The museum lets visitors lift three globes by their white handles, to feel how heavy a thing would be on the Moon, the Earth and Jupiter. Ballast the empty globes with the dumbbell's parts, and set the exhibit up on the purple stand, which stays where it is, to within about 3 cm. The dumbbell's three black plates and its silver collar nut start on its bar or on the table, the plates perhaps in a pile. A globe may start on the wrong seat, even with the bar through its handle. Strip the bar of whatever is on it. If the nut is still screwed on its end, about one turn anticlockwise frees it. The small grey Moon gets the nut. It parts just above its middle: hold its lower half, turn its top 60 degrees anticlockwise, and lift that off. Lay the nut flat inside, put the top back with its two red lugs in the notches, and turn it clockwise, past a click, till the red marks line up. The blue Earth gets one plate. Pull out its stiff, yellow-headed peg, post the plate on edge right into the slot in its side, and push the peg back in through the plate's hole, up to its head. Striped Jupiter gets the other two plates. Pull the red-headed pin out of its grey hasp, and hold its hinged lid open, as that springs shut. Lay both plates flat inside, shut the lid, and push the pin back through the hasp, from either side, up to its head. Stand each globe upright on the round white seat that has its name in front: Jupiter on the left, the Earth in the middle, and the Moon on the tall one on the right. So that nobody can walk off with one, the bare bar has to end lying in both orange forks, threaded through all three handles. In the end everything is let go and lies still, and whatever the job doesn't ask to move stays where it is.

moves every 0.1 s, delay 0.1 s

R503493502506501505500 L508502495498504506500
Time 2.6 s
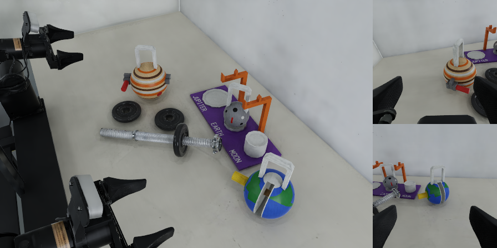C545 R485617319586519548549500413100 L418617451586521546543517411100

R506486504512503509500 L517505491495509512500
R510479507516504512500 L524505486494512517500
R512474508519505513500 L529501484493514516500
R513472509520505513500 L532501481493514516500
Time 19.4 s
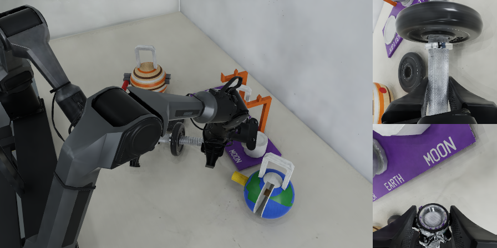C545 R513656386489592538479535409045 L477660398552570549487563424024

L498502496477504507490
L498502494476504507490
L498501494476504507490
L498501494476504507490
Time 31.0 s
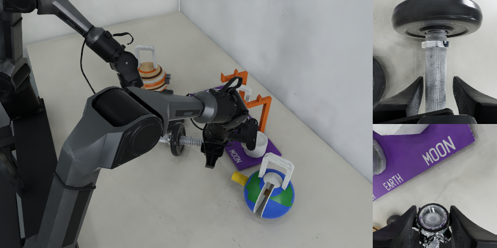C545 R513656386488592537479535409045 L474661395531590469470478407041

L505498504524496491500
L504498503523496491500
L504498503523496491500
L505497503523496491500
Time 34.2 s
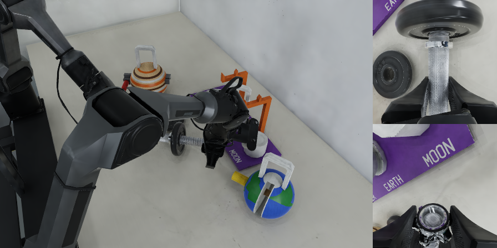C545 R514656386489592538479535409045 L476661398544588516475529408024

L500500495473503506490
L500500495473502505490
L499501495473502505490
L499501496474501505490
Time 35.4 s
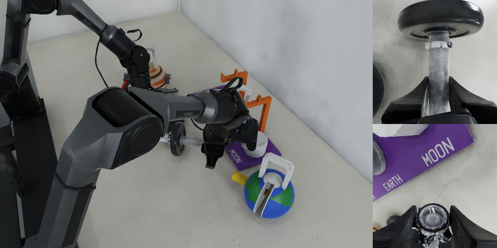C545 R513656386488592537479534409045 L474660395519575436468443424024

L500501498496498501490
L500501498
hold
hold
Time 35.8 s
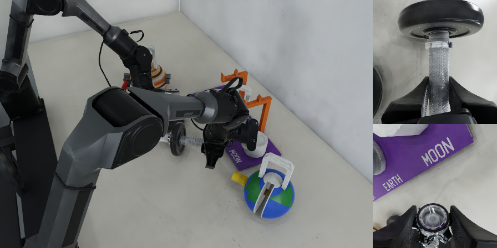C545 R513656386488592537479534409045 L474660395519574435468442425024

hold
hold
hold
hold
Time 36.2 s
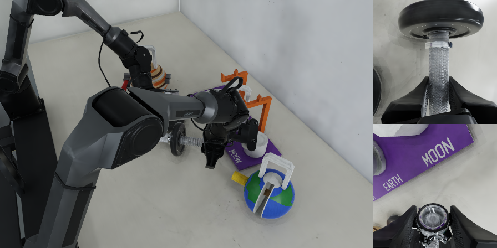C545 R513656386488592537479534409045 L474660395519573434469441426024

hold
hold
L500501500500500501518
L500501500500500501518
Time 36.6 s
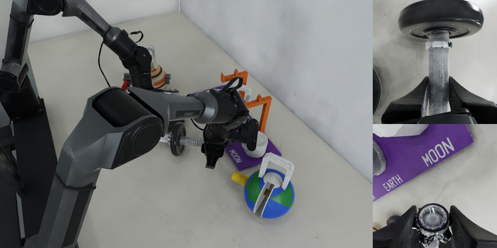C545 R513656386488592537479534409045 L474660395520572434469441426025

L500500500500500501514
L500497500
L500496501501502498500
L500496501501502498500
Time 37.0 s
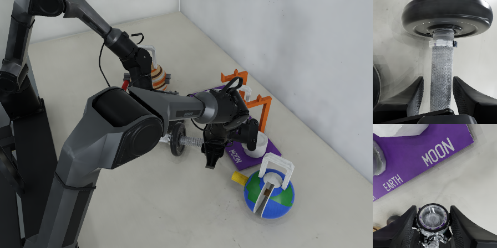C545 R513656386488592537479534409045 L474662395519573434473439425040

L500496500501502498500
L500497500509501496500
L500498500517500494500
L501500502522497493500
L500503504524495494500
L501503506524494493500
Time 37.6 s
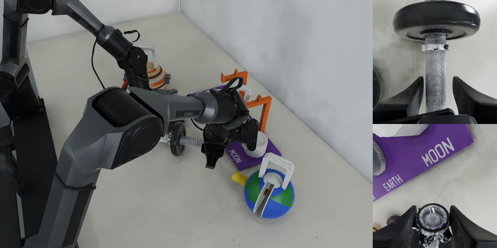C545 R513656386488592537479534409045 L475660394524582447468455416040

L501502507524494493500
L501502507524494492500
L502501506524494492500
L502501505524495492500
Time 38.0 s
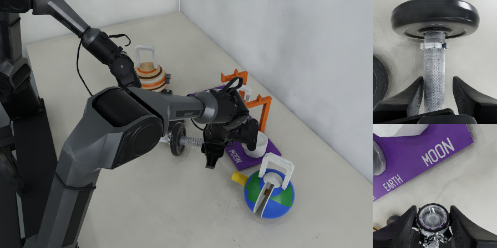C545 R513656386488592537479534409045 L475661395532591472470482406040

L502500505523495492500
L502499505523495492500
L503498505523495492500
L501499507524494492500
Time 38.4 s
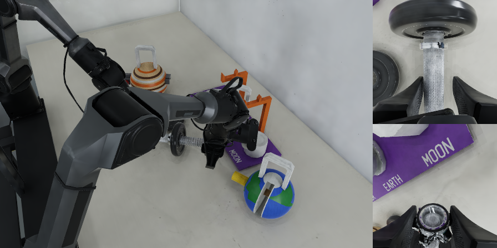C545 R513656386488592537479534409045 L475661395540592499472511405040

L501501508524494492500
L501501509524493492500
L502500509525493493500
L502499508525493493500
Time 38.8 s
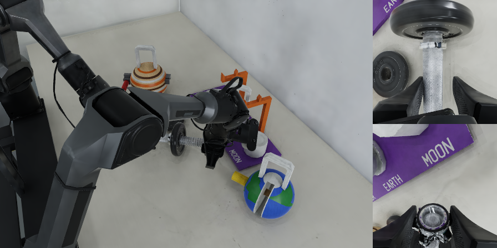C545 R513656386488592537479534409045 L475661396547585523477537410040

L501499507525494492500
L501498507525494492500
L501498507525495492500
L501498507517496494500
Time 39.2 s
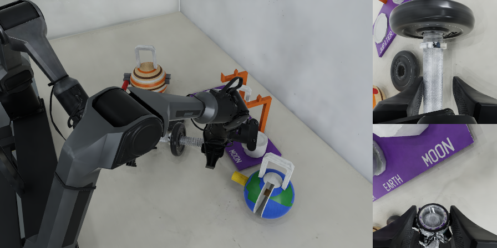C545 R513656386488592537479534409045 L475661397552571547485562423040

L501498506509497496500
L501498505504498497500
L501499504502498498500
L501499503502499499460
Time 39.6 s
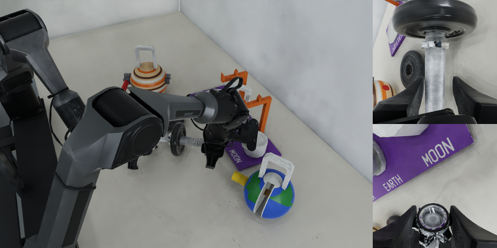C545 R513656386488592537479534409045 L475660397553565555489570429040

L501500503502499499460
L500501501501499499474
L500502500500500500476
L500502500500500500476
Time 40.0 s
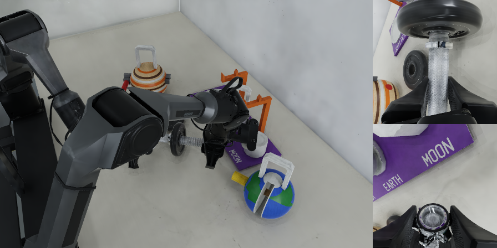C545 R513656386488592537479534409045 L475660398553563557490571431024

L500502500499500500476
L500503500492501502490
L500503501484502505490
L500504499477503507490
L499504498474503508490
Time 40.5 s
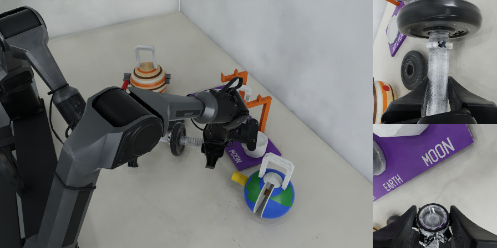C545 R513656386489592537479535409045 L475660398552570549486563424024

L499504497473503508490
L499504497472503507490
L499503496472504507490
L499503494472504507490
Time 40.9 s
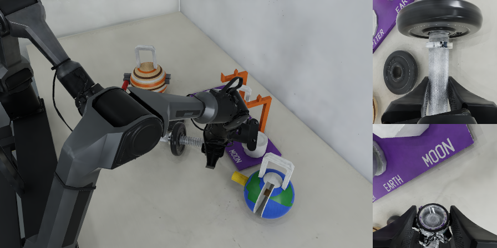C545 R514656386489592538479535409045 L475660398548583529479543412024

L500502494472503507490
L500502494472503506490
L500501494472502506490
L500501495473502505490
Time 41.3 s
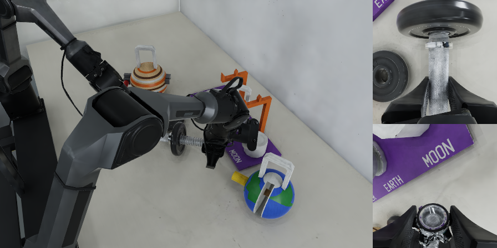C545 R514656386489592538479535409045 L475660397540591502472515405024

L499502495473502506490
L499502495474501506490
L498502495474501506490
L498501496474501507490
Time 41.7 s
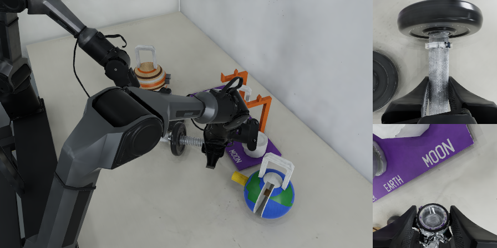C545 R514656386489592538479535409045 L475660397533591475468485406024

L498501495474502507490
L497501494473503508490
L498500495474503507490
L498500495474503507490
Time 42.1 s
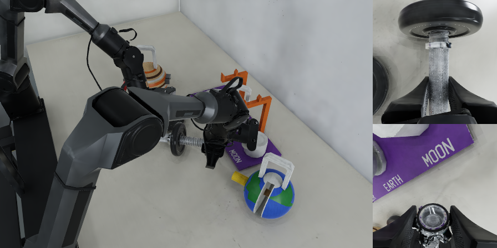C545 R513656386489592537479535409045 L474660396523581446468454417024

L499500497482501505490
L500501497490500503490
L500502498496499501490
L500502498
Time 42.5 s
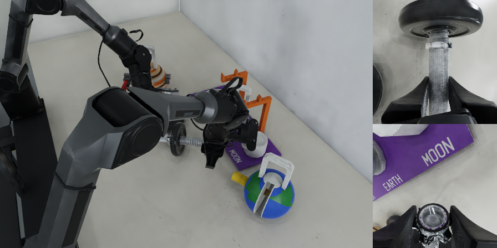C545 R513656386488592537479534409045 L474660395519574435469442425024

L500502498
L500502498
L500502498
hold
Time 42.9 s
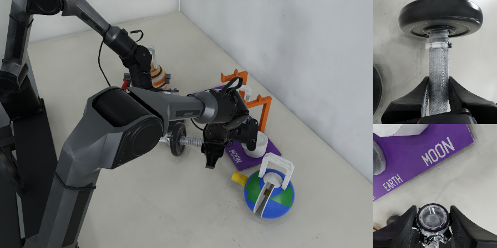C545 R513656386488592537479534409045 L474660395519573434469441426024

hold
hold
hold
R503500499
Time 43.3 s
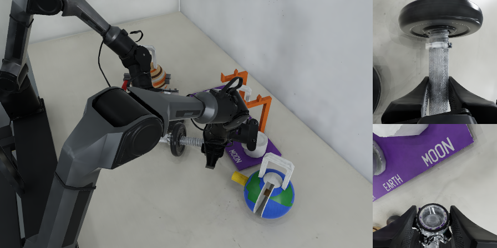C545 R513656386488592537479534409045 L474660395519572434469440426024

R506499498
R507499498
R509499498
R511498497
R510498497
R509498498
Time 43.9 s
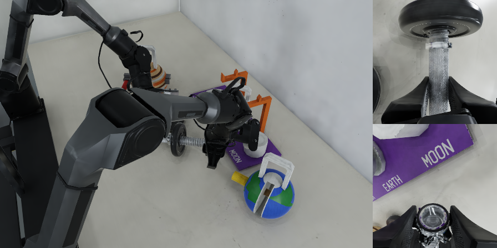C545 R514657385487592537479534408045 L474660395519572434470440426024

R507497500
R506496501
R506495502
R507495502
R506496501
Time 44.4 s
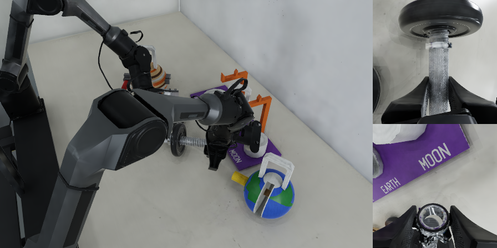C545 R515656385487592537479534408045 L474660395519572434470440426024

R504498500
hold
hold
hold
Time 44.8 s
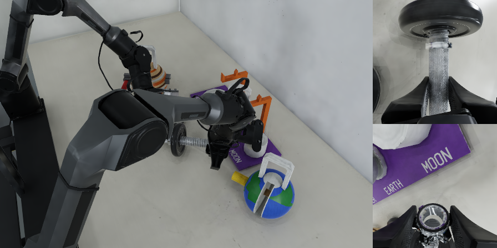C545 R516656385488592537479534408045 L474660395519572434470440426024

R504495497499497492490
R507491494498494485490
R507488490497491480490
R508486488497490477490
R506488487497489477490
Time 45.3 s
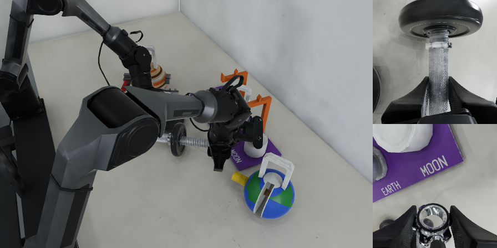C545 R518654381498594533490533406045 L474660395519572433470440426024

R504489486497489477490
R502491486497489477490
R500493486497488477490
R497495487498487478490
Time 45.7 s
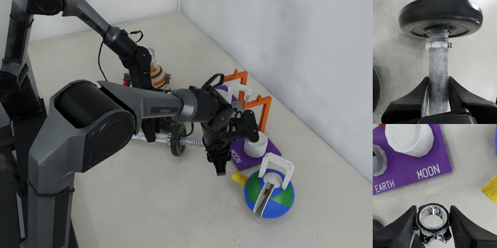C545 R518652375518594529511527405045 L474660395519572433470440426024

R495497488499486478490
R492499490501485479490
R490500492502484479490
R489501492503482480490
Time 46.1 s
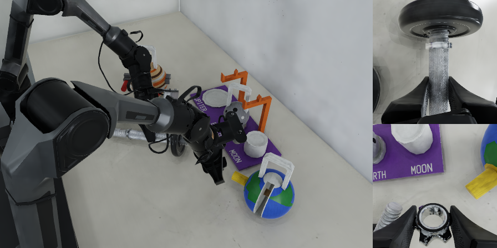C545 R515653369533589531532521407045 L474660395519572433470440426024

R488501492503482481490
R488501492504481482490
R487501492505480483490
R487501492506479485490
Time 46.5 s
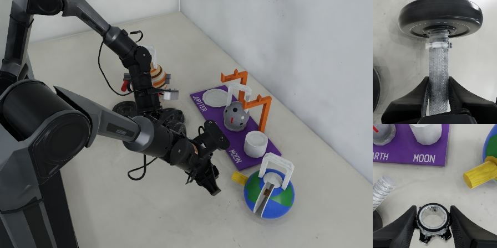C545 R510656365540582540554513417045 L474660395519572433470440426024

R486501492507478487490
R484500492508478489490
R483500492509478489490
R482499491509477490490
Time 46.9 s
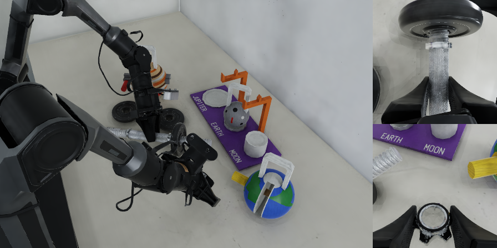C545 R506658360539575553573510432045 L474660395519572433470440426024

R481499491509476491490
R479500491508476492490
R477502490508476493490
R476502490508476493490
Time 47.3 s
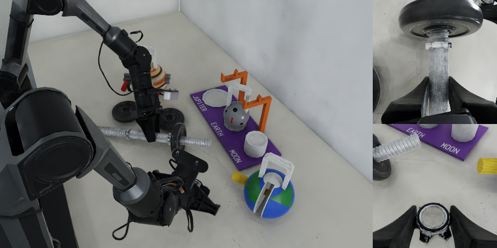C545 R502658356532568566587507451045 L474660395519572433470440426024

R475501489509476494490
R474501489509476494490
R473500489509476495490
R478499495508483497490
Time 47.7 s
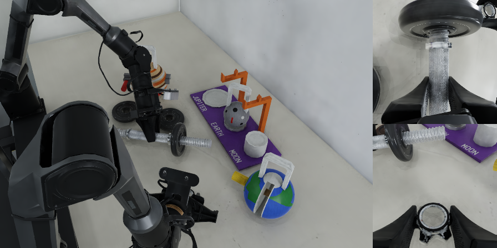C545 R497659350519562576597502475045 L474660395519572433470440426024

R481502497507487498490
R485504499506491499490
R488505498506492499490
R490502500505494500490
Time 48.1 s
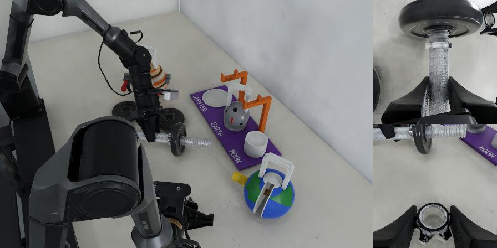C545 R492662348509558581599499490045 L474660395519572433470440426024

R493501503505497500490
R495501504505499501490
R496503505504499501490
R497504504504500501490
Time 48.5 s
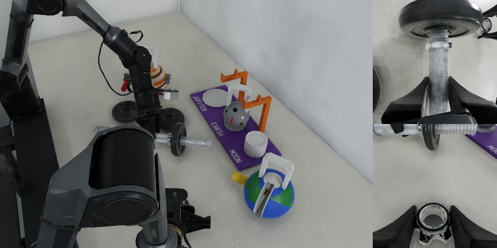C545 R490664347505557582600499494045 L474660395519572433470440426024

R498504504504501501490
R499501505504501501490
R500498504504501501490
R499498503503501502490
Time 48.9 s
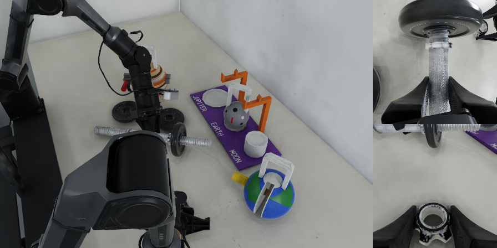C545 R490666348505556583600499495045 L474660395519572433470440426024

R498497503502501502490
R498498503502502502490
R498498503502502502490
R498498503
R498498502
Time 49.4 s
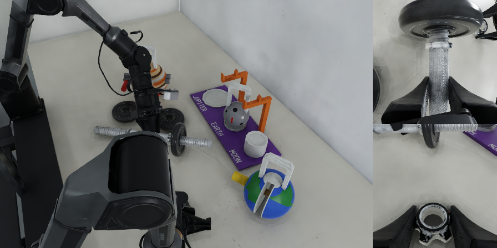C545 R491666348506555583600499493045 L474660395519572433470440426024

R498498502
R498498501
R498499501
R498499500
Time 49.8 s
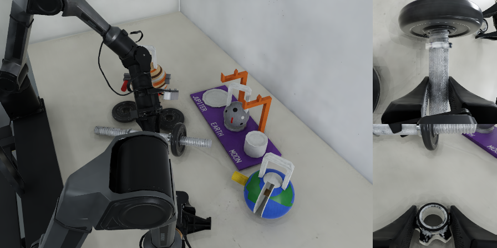C545 R491665348506554584600499493045 L474660395519572433470440426024

hold
hold
hold
hold
R500500500500500500521
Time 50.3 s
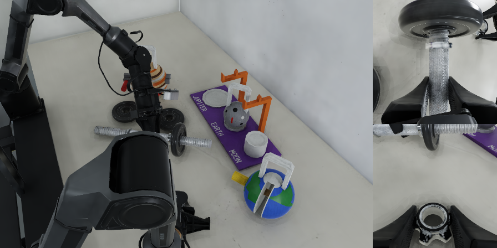C545 R490665348506554584600500493045 L474660395519572433470440426024

R500500500500500500521
R500500500500500500518
hold
hold
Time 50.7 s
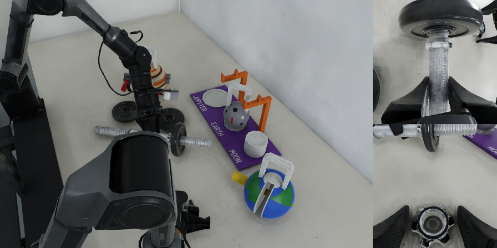C545 R490665349506554584600500493066 L474660395519572433470440426024

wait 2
R500484495
R499467490
R496467504499503498500
R493477521499504497500
